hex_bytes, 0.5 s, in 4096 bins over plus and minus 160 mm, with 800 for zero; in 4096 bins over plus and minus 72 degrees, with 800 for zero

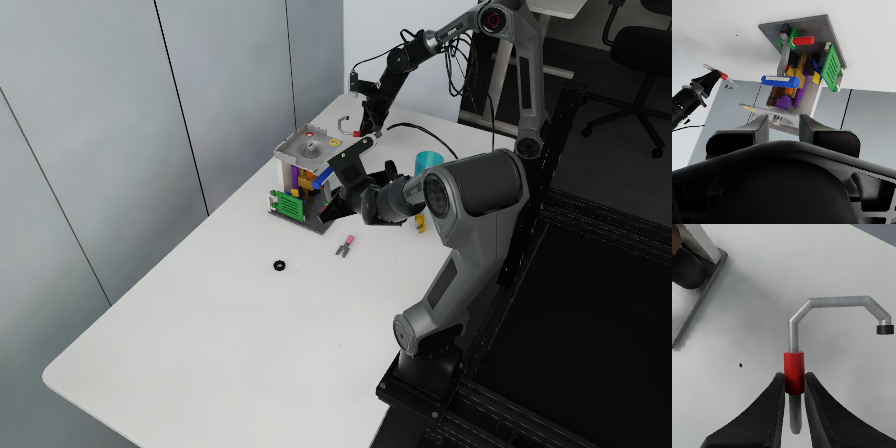R 77 747 1156, -37 93 6, 3 -5 100, 15. L 20 637 775, -26 52 82, -83 32 -46, 27. Camera 851, 0 69 73, 100 0 0

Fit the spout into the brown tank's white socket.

74E4717987DA8A9812FFF90A70C9579287D6704BCC
